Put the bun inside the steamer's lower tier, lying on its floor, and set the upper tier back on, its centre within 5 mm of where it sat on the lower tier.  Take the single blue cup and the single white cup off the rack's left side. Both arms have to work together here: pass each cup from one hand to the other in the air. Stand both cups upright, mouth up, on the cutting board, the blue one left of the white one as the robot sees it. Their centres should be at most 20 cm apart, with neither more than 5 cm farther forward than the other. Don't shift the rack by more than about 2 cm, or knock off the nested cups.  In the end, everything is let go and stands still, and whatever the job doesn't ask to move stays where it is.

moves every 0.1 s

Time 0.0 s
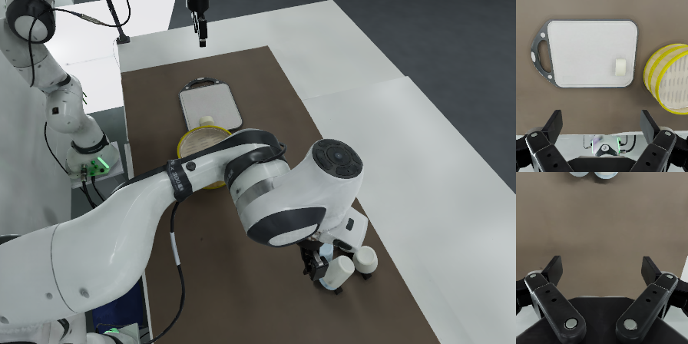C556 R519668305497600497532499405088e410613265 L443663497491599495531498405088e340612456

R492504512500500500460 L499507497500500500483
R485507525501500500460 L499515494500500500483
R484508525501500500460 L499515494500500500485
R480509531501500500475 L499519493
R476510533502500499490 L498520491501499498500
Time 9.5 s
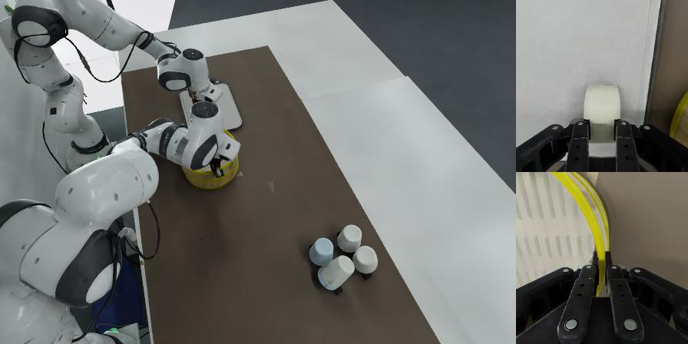C556 R458727399496599511540511409009e414621290 L439748477500600500533500406025e346613455

R502505506 L501497502
R502494506 L500498502
R502483506 L499499502
R502468503 L498499502
R502455498 L498499501
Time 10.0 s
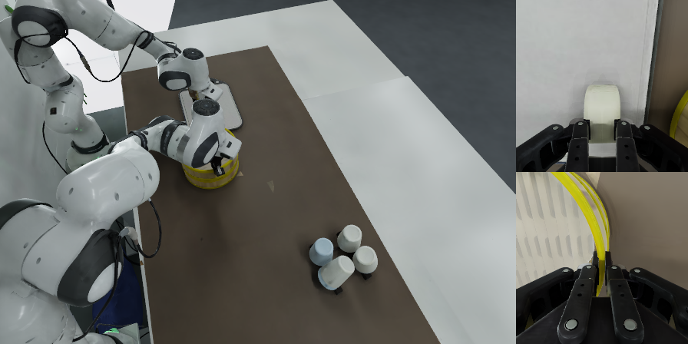C556 R459725400496599510540511409009e414621290 L440747477500600500532500405025e346613455

R501449494 L498499501
R501454478
R500463463
R500471451
R496479458
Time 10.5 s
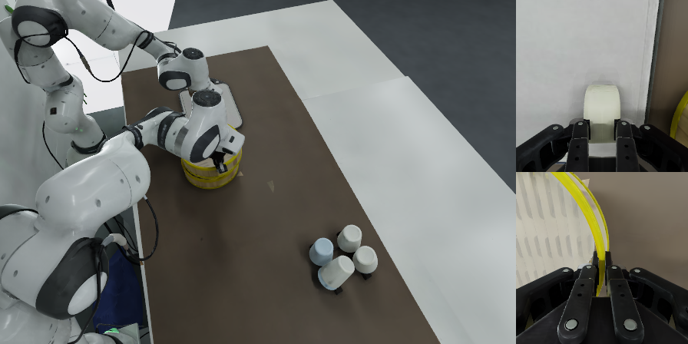C556 R463715393497600509539509409009e410618285 L440747477500600500532500405025e346613455

R494484455502499502491
R493487453502498502491
R494488448502498503491
R494488458503499502491
R495487456503499502491
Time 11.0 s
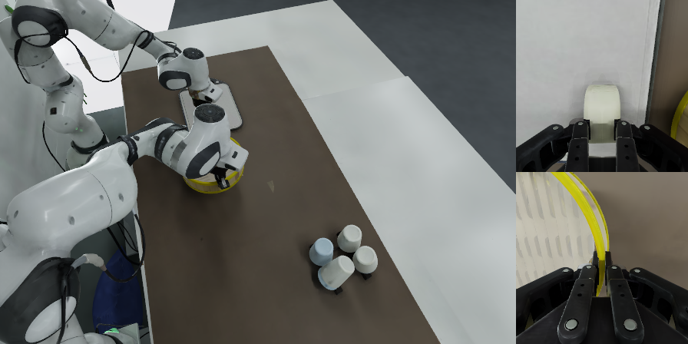C556 R465714378497600507540508408009e404614277 L439747477500600500532500405025e346613455

R494488455504499502491
R495488451504499502491
R494488460504499501491
R494488459505499501491 L500492500
R494488458505499501491 L500484500
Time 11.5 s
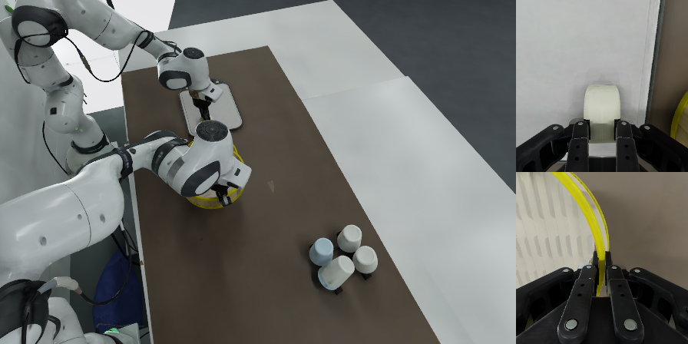C556 R467714365496600506539507408009e399611271 L439747477499600499532500405025e345613455

R496489453505499501491 L500476500
R495489462505499500491 L499479500
R495489461505499500491 L499470498
R494489460505499500491 L498463497
R495490456505499501491 L499456496
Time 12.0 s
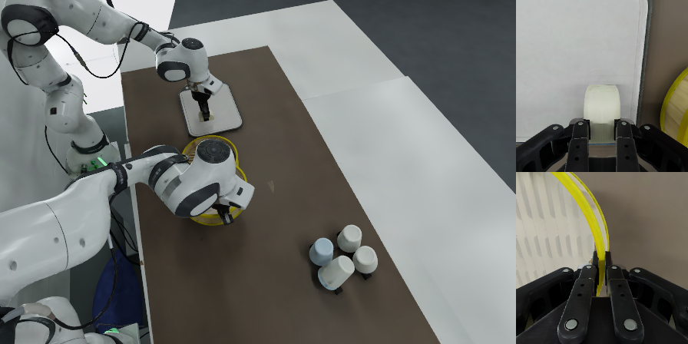C556 R469713350496600506540507408009e392610264 L440738477499600499532500405025e340612453

R495490459505499501491 L501455487
R494490464506499501491 L503458477
R492490470506499501491 L504461468
R490490480505499501491 L504475471
R489490489505499501491 L505485464
